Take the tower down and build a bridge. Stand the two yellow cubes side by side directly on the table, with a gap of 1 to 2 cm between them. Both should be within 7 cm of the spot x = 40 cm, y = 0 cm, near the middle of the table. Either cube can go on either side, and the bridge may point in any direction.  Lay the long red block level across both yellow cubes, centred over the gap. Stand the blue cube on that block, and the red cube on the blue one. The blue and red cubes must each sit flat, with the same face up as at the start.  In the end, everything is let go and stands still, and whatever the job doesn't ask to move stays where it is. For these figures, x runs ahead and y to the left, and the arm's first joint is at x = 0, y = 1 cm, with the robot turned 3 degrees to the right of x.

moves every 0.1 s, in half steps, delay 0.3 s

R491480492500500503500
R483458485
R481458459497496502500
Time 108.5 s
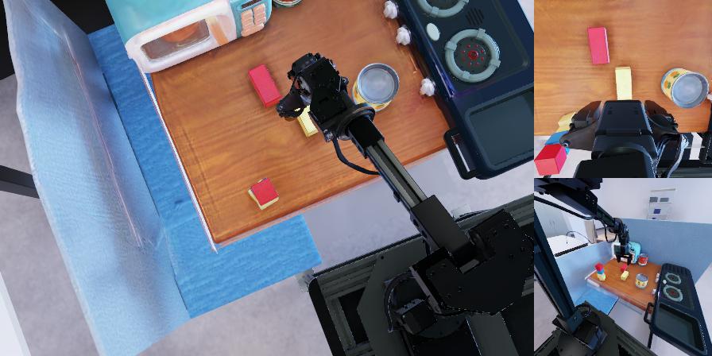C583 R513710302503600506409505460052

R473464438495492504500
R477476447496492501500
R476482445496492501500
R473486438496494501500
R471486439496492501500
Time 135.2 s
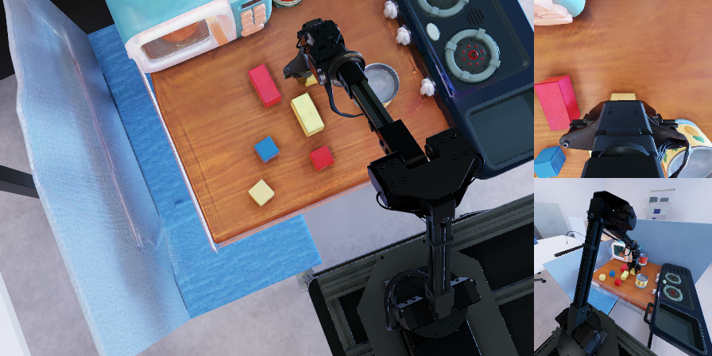C583 R516736321500600500406500465030

R503504500
R503504500
R504504499
R502474503500500500500
R499440508503500500500
R497446492500496500511
R491454482500492500511
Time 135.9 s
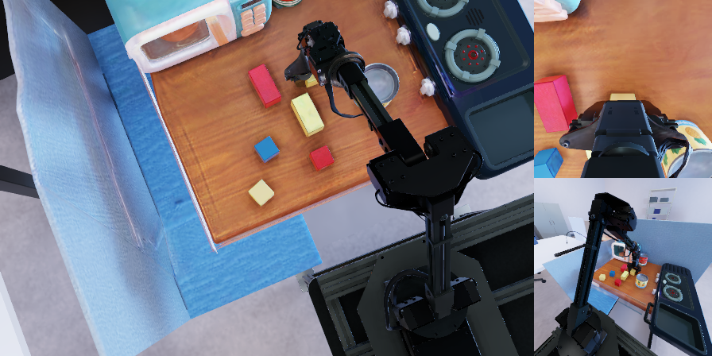C583 R516736320501600499406501465040

R480470455499488498507
R473474438502486499500
R467478444504486502500
R466480443504486502500
R469488436503486500500
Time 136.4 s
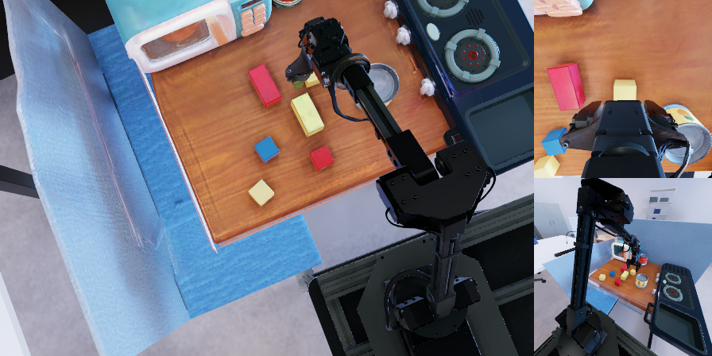C583 R515727315502600498408501461051

R466490430501482502500
R464490430502480503500
R465492428501482502500
R464496430501484502500
R465498431504482502500
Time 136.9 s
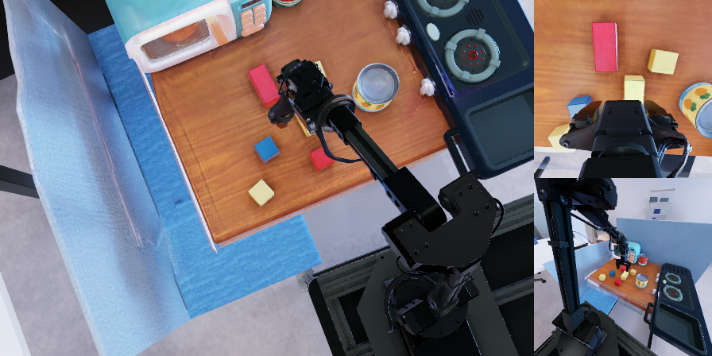C583 R509725300502600499413501450051

R467500427501480502500
R467500427501480502500
R477498457501488502500
R482502463501490502500
R484506462503490500500
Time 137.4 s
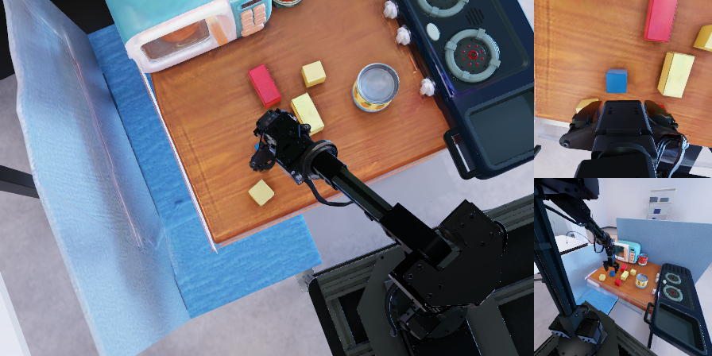C583 R502725283501600499420501440051

R483508458503488500500
R482504463501490502500
R489502476501494502500
R492506483501494502500
R496510488
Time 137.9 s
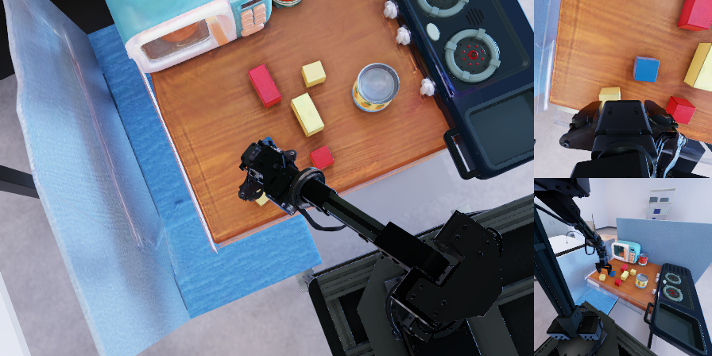C583 R498726275502600499424501435051

R496512488500496500500
R496514488
R496512491499496498500
R496506495
R494498499500498500500
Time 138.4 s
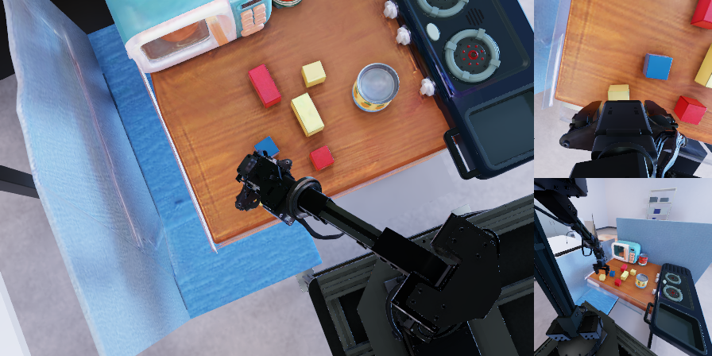C583 R497727273500600500426500433051

R496498498
R498500497
R498500497
R498500497
R498500497
R498500497
R498500497
R498500497
R498500497
R498500497
hold
R498500497
R498500497
R498500497
R498500497
R498500497
hold
R498500497
R498500497
R498500497
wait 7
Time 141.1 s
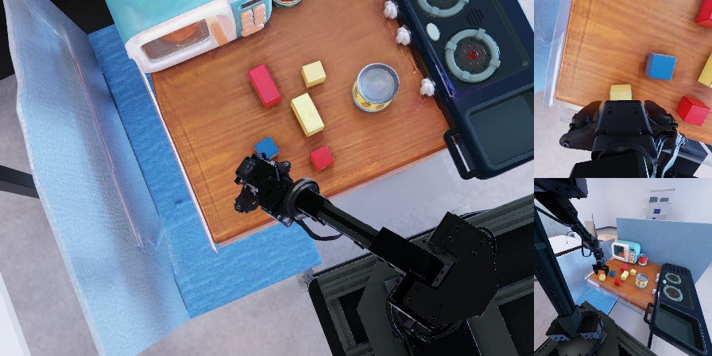C583 R497728272501600500426500432051

R498516494498502501500
R499536488496502501500
R497542490
R502544493
R502530496499502498490
R505520496499502498490
R503512498500502500470
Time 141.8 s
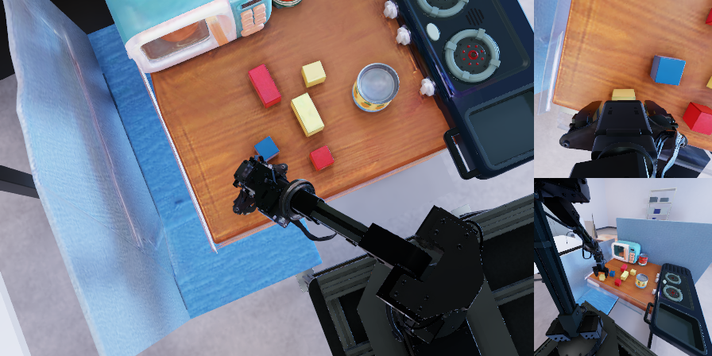C583 R496734272500600500427500432051

R503508498499500498475
R502504499497500500486
R502504499500502500490
R502504499500502500490
R502504499499500498490
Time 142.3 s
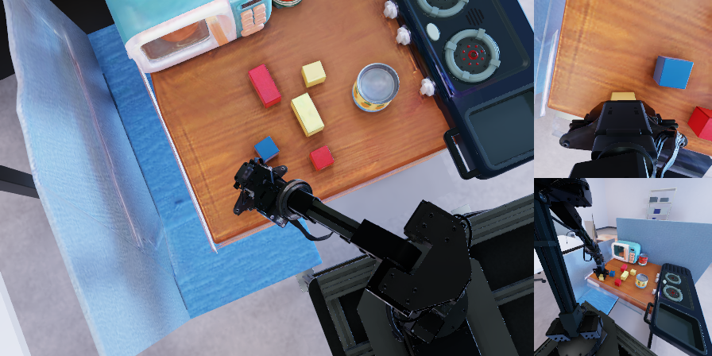C583 R496736272500600500427500432028

R500476503498504501490
R496448511501506504490
R505428529501508502490
R508416550502512503490
R518434567501516504490
R523454576500516503490
R523470563499514498490
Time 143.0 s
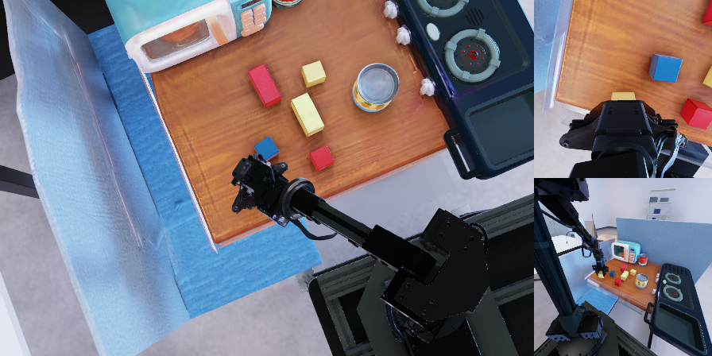C583 R496726274501600499425501434028

R521478564500514500490
R525482569500514500490
R528488569497514500490
R528494569497514500490
R528500572497516500490
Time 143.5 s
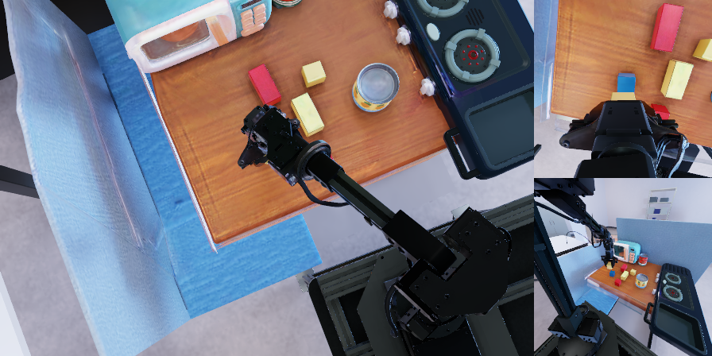C583 R500717290499600501420500440028

R528502569497514500490
R529504571497514500490
R530504572497516500490
R528506567497514500490
R530508568497514500490
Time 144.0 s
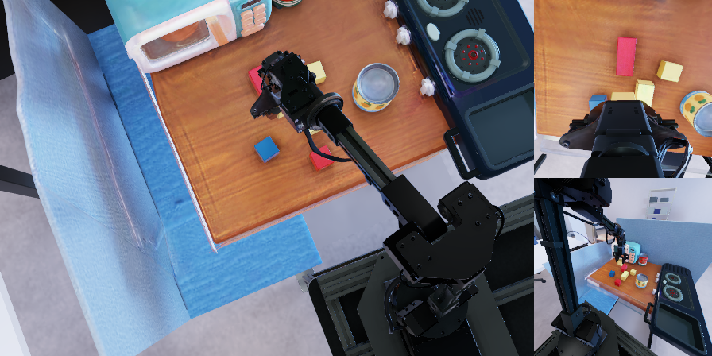C583 R504715306499600501415500448028

R529506571497512500490
R528506567497512500490
R527520555497514500490
R525530549497512500490
R519552538497514500490
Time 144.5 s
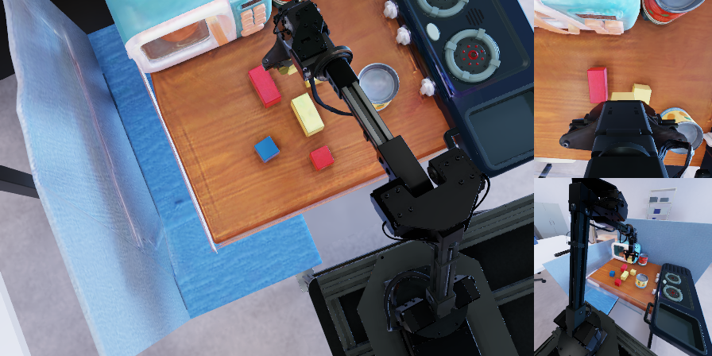C583 R509715323500600501411500455028

R515560529498516501490
R514558522498514501490
R509540516500510503490
R510530510500508503490
R509528506500508500490
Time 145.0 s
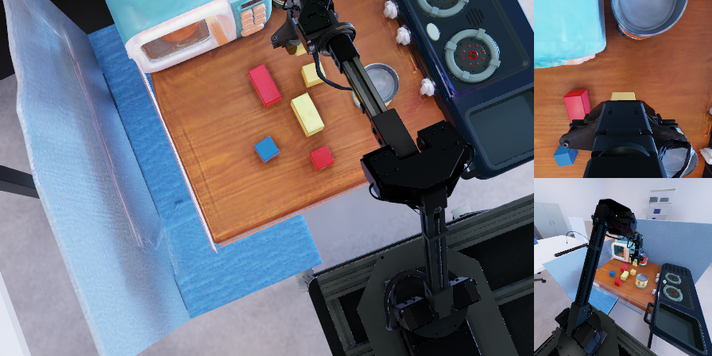C583 R511725330501600500407500462028

R511528501497508500490
R513526500497506500490
R510522500
R510520500
R511516501498506501490
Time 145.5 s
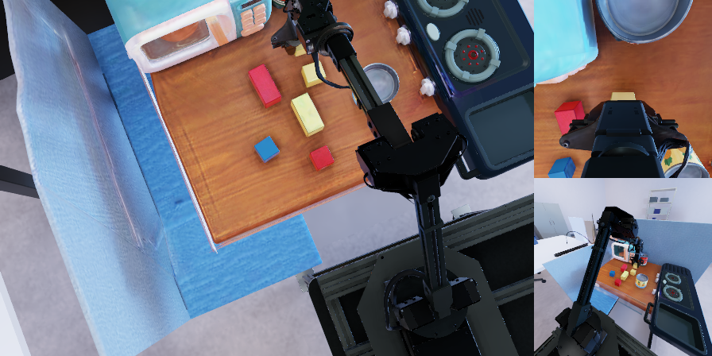C583 R511730331500600500406500465028

R508506504500504500490
R505496506502500499490
R505496506
R505500504
R505500504
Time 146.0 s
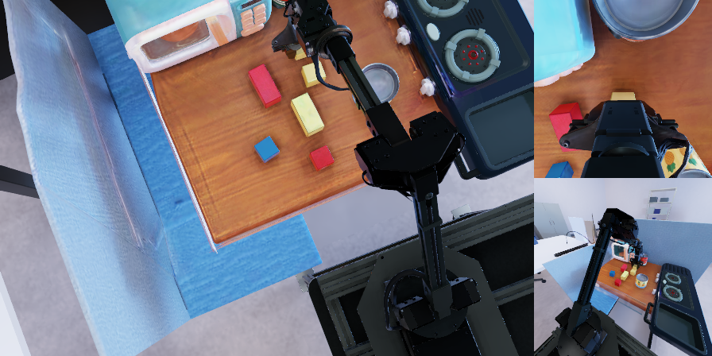C583 R511733331500600500406500465029

R505500504
R505502504
R505502504
R505502504
R505500504
R504502502
R504502502
R507502502
R504502502
R505500504
R505500504
R505502504
R507502502
R505502504
R506502501
R507502502
R505500504
R504500502
R507502502
R505502504
R507502502
R505502504
R514516502500504497490
R525530503499506496490
R522530503499506496490
R520526503499506496490
R514514505499504498514
R511506504500502500512
R511506504500502500509
R511504504
R511504504
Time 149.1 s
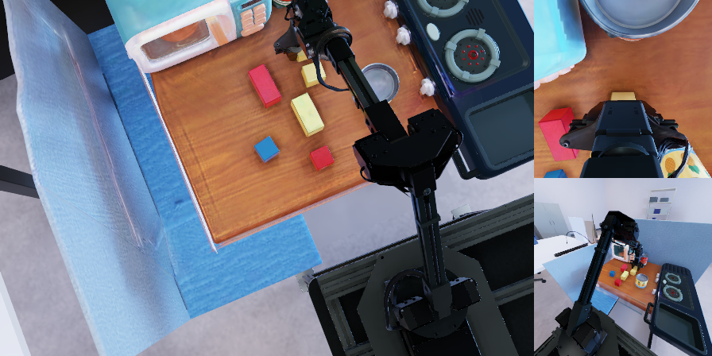C583 R512736331502600499406501466039

R511504504
R509474508
R507444512504504502500
R499440506504498502511
R492444499504492502511
R481458475499492498507
R468470454496492498500
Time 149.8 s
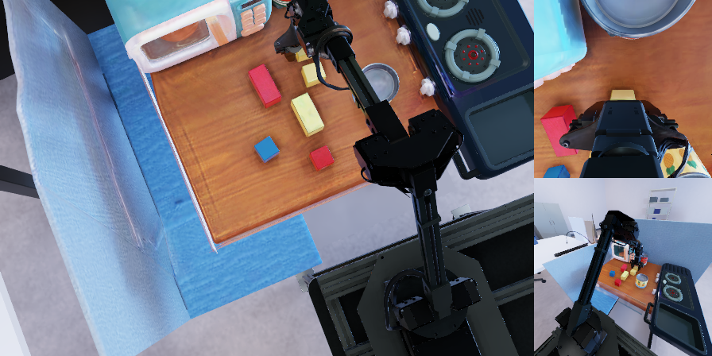C583 R512732331501600500406501466044

R451480447500488500500
R443492445501486502500
R448496455501488502500
R458500464504490502500
R467504473504492502500
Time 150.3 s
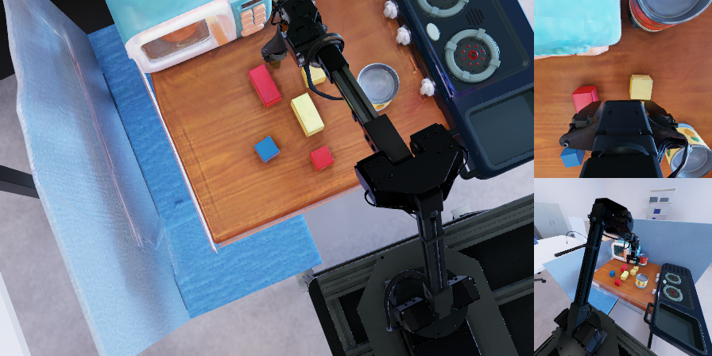C583 R505726322502600499409501458050

R476506478503494500500
R483502485
R493508490500498500500
R498512497
R499512498500498500500
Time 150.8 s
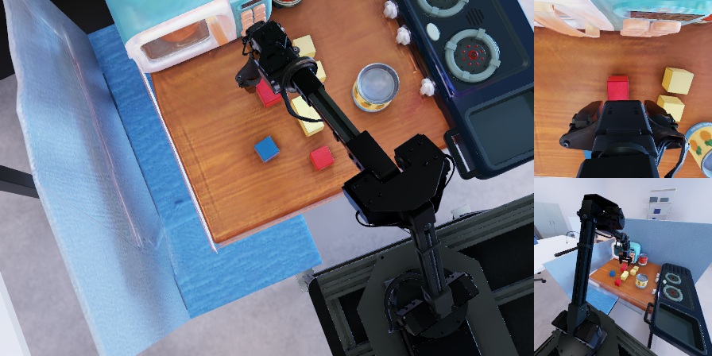C583 R497727316501600499412501453050

R498516497
R498512497
R500504500
R501498502498500501500
R502498503
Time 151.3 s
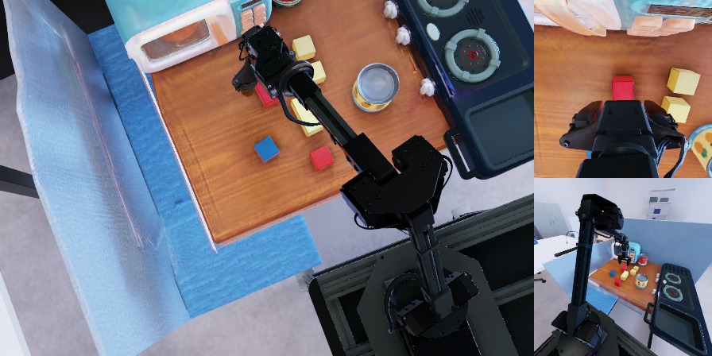C583 R496728315500600501412501453050

hold
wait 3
R511520504499504498500
R518540507500506497500
R515546506
R510544500
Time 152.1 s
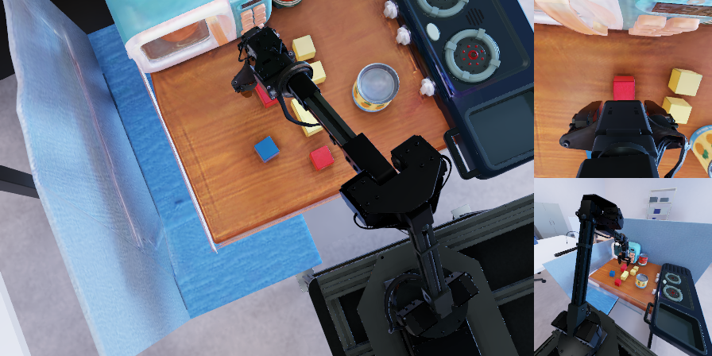C583 R496728315501600500412501452050

R507530502499502498490
R507520502499502498490
R505512504500502500470
R506506505500502500475
R507504502500504500486
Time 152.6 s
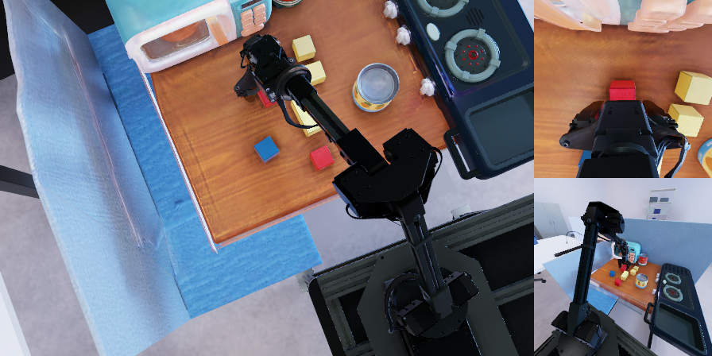C583 R497736315501600499412501452042

R505504504500504500489
R505504504500502500489
R505504504500502500489
R503474508503504500490
R503444513504506502490
R517426519502508503490
R531414527504510505490
R551434537502514506490
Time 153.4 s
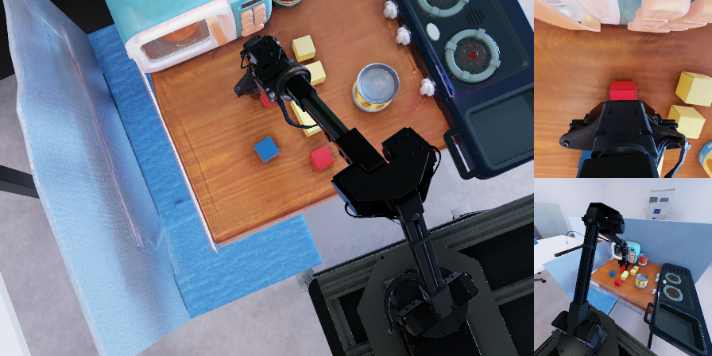C583 R497735315502600498412501452028

R560458542502514503490
R559474538501514502490
R547490532502510503490
R538502526502508503490
R530506522501508502490
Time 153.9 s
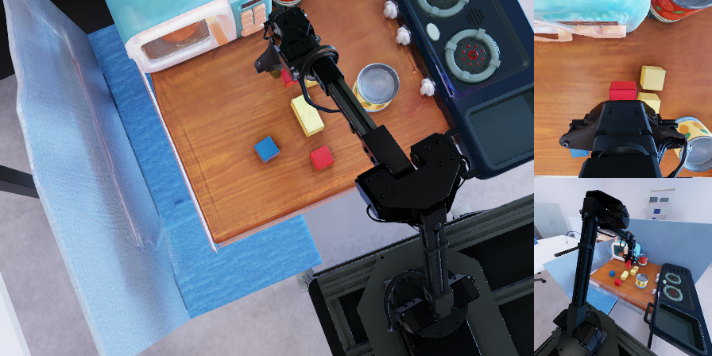C583 R508724322502600499409501460029

R522508519501506502490
R516510511
R510514503500504500490
R508514501
R509516498497504500490
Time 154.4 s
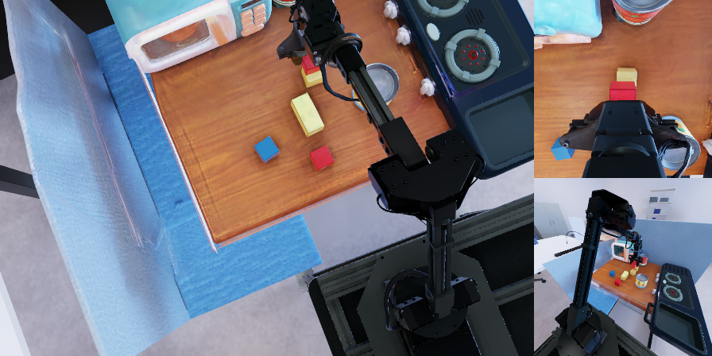C583 R513724326501600501407501463029

R507514500
R504502502
R499494506503502500490
R501494504
R502496503
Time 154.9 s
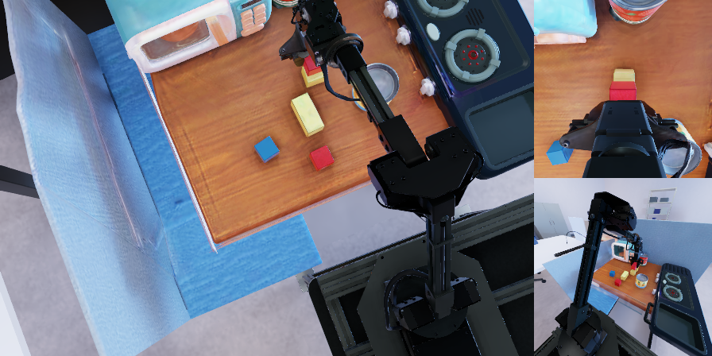C583 R514726326501600499407501463029

R502496503
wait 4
R503514500500502497490
R505528496
R500524497
R501522494
R499512498499500498514
R499508498500500500512
R497504500500500500509
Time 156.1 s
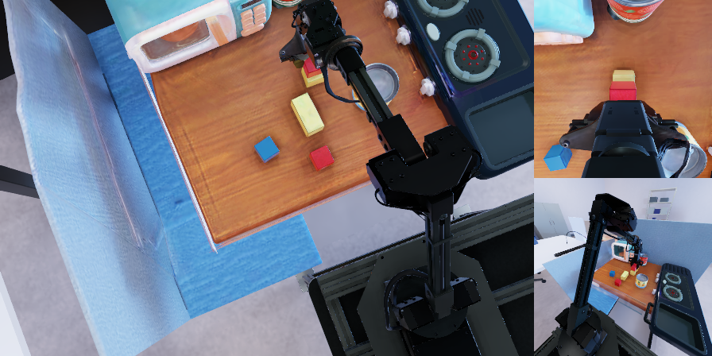C583 R514729326501600500407501464029

R499504498
R499504498
R499504498
R500472503
R498440507503500500500
R494444499503498500511
R492454493504496502511
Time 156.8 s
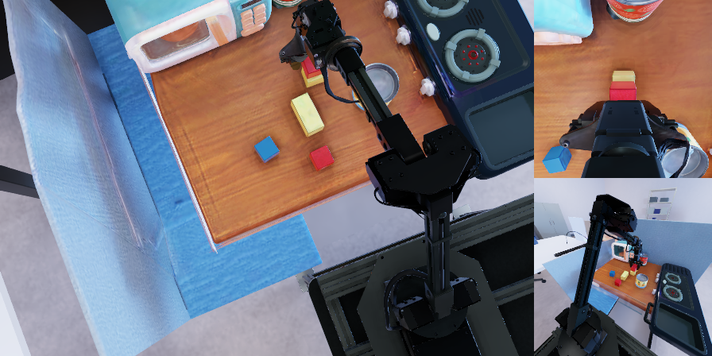C583 R514729325501600499407501464039

R483472465500492500507
R474482439500488500500
R477488450500490500500
R469490450503488500500
R468492442503486500500
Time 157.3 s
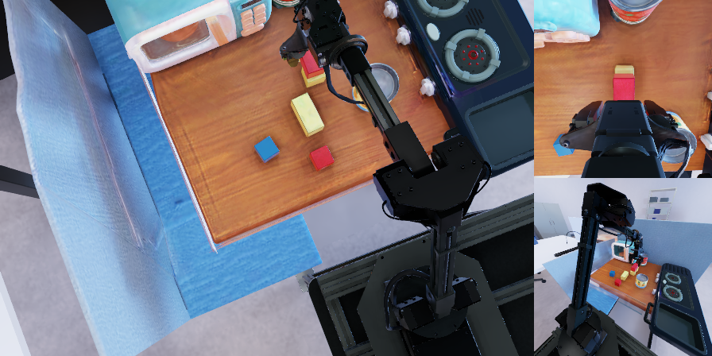C583 R514720321501600499407501463050

R465492434502484499500
R460498432503484500500
R459502430502484503500
R465506431501484502500
R467512437501486502500
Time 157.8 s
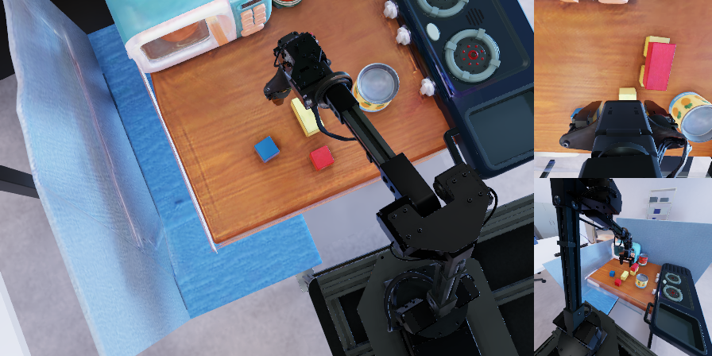C583 R507720307501600500411501454050

R470516445501486502500
R473516452500486500500
R479514463502490499500
R486516475502492499500
R492518483500492500500
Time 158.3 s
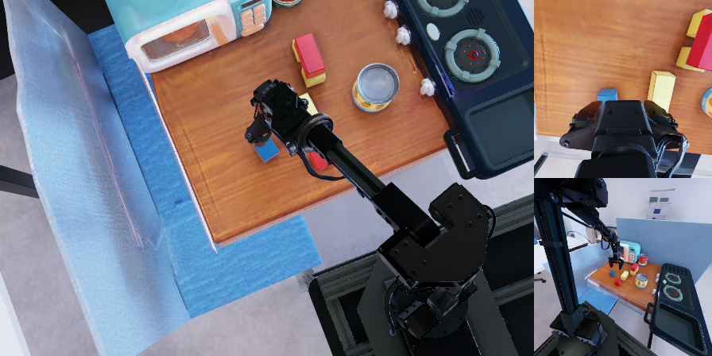C583 R501724294501600499416500446050

R496518488500494500500
R494516489
R494516489500494500500
R496518488499494498500
R495510494
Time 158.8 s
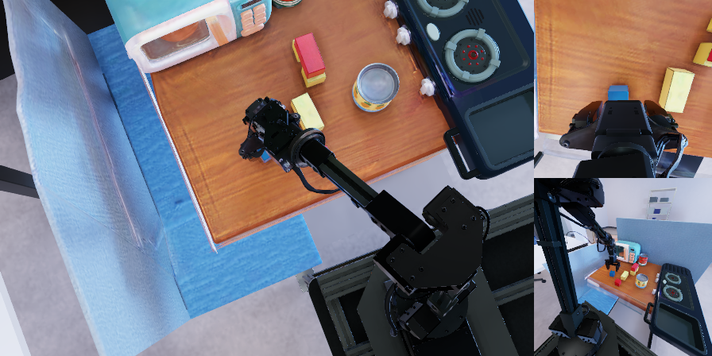C583 R499726291500600501418501443050

R494500499498500501500
R496498501
hold
hold
hold
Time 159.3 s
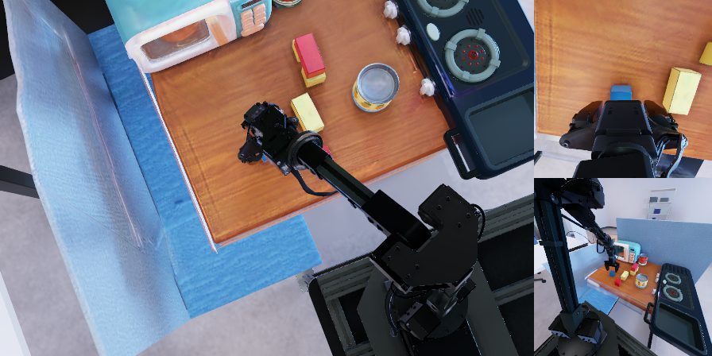C583 R499728290501600500418501443050

R499520496500494497500
R500538490500490497500
R498544491499492498500
R500542490498494497500
R499530496499496498491
R501520494499498498491
R499512496499498498470
R499506496499498498474
